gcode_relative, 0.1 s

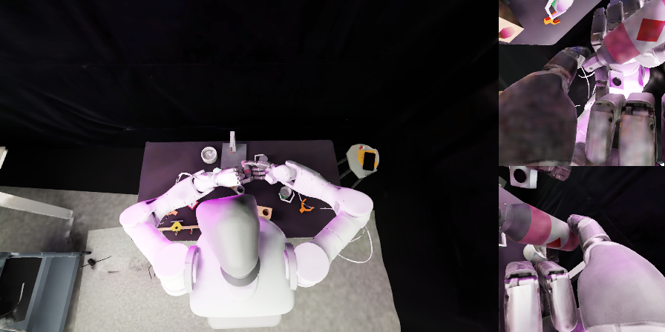R 454 -22 236, 6 98 18, -15 -17 97, 29, tips -42 -78 194, -40 -121 199, -24 -81 96, -2 -80 90, 17 -88 80. L 377 -43 228, 23 -78 -58, 12 -57 81, 12, tips -39 85 184, -39 113 190, -24 86 93, -4 87 86, 15 92 76. Camera 41 -14 1267, 36 -2 -93, -3 -100 2

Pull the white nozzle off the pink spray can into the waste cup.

T1 G91 G1 X-0.3 Y0.3 Z0.2 A0.0 B0.0 C0.0 S0.0
T2 G91 G1 X-5.1 Y-2.1 Z0.1 A-0.1 B-0.1 C0.1 S0.0
